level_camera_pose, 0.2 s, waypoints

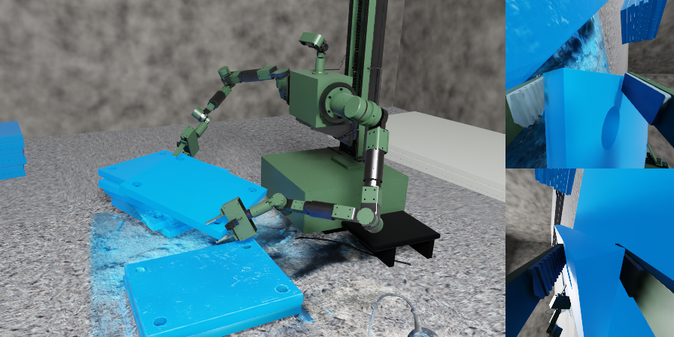R -370 700 2068, -47 48 -74, 6 85 52, 55. L -149 820 1539, -86 50 7, -48 -86 19, 77. Camera 965, 0 34 94, 100 0 0
R407675767453548426506585552055 L463705635414550507452414519077

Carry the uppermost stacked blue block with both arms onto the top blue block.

R407675767453548426506585552070 L463705635414550508452414518040
